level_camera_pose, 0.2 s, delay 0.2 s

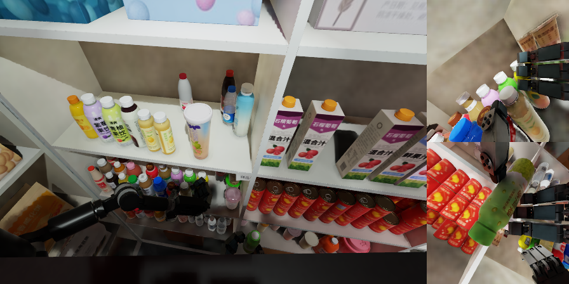R 163 875 215, 49 10 87, 87 6 -50, 27, tips -111 -60 135, -119 -122 126, -81 -124 123, -49 -130 117. L -130 786 430, -27 5 96, 96 3 27, 54, tips -110 61 134, -116 123 135, -92 142 135, -67 160 128. Base. Camera 951, 0 74 68, 100 0 0
R541719304549510587587506450027t500500500i500500500m500500500r500500500 L468697358473505596596503527054t500500500i500500500m500500500r500500500 B500500500

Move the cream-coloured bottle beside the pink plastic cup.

R541719304549510587587506450025t501500500m500499501r500501500 L468697359473505596596503527012t500505496i506490487m528461481r527460482
